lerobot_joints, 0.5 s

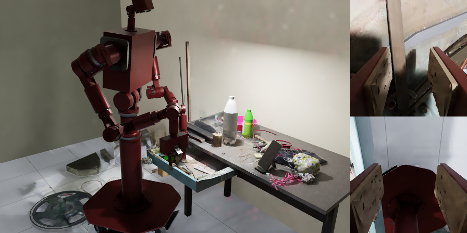R joints 127 -85 -106 -84 14 112 49, 347 -254 61, 1 -1 -100, -53 -85 0, 36. L joints 68 103 -35 -63 -12 56 -75, 310 15 -47, 18 -42 -89, 34 -83 45, 25. Camera 871 -1677 856, -32 88 -34, 94 34 0
{"right_j1.pos": 126.6, "right_j2.pos": -84.5, "right_j3.pos": -106.3, "right_j4.pos": -83.6, "right_j5.pos": 13.6, "right_j6.pos": 111.5, "right_j7.pos": 49.0, "right_grip.pos": 48, "left_j1.pos": 68.5, "left_j2.pos": 102.7, "left_j3.pos": -34.8, "left_j4.pos": -63.3, "left_j5.pos": -12.2, "left_j6.pos": 56.2, "left_j7.pos": -75.2, "left_grip.pos": 34}

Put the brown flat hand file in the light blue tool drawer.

{"right_j1.pos": 126.6, "right_j2.pos": -84.5, "right_j3.pos": -106.3, "right_j4.pos": -83.6, "right_j5.pos": 13.6, "right_j6.pos": 111.5, "right_j7.pos": 49.0, "right_grip.pos": 49, "left_j1.pos": 71.1, "left_j2.pos": 98.9, "left_j3.pos": -32.5, "left_j4.pos": -83.9, "left_j5.pos": -8.0, "left_j6.pos": 65.4, "left_j7.pos": -81.9, "left_grip.pos": 32}
